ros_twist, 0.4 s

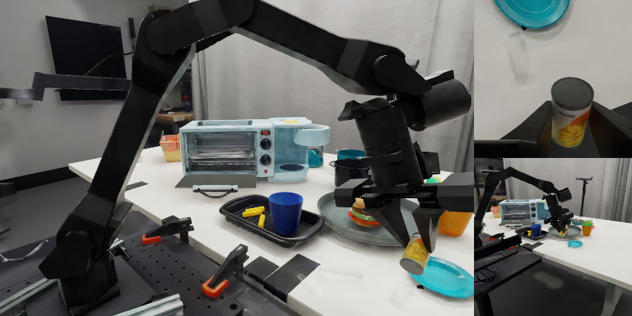R 331 -324 117, 8 -34 -94, -18 -93 32, 23. Camera -71 -389 332, 67 69 -26, 71 -70 -3

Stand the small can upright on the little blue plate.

twist: {linear: {x: 0.040, y: -0.020, z: -0.037}, angular: {x: -0.05, y: -0.24, z: -0.07}}
gripper: {position: 0.016}
